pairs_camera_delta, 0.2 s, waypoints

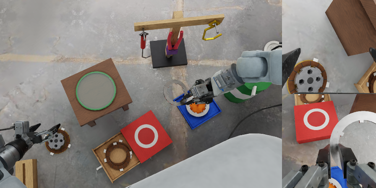R 157 32 1028, -62 39 68, -41 -90 14, 14. L -353 117 1057, 39 -41 83, 90 -4 -44, 101. Camera 1200, 0 -24 -97

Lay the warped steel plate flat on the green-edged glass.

R: position x=-55 y=-12 z=-33 rotation rx=+0.6 ry=-4.4 rz=-1.4 grip=-14 | L: position x=+14 y=-25 z=-17 rotation rx=+5.9 ry=+9.1 rz=+1.3 grip=+1
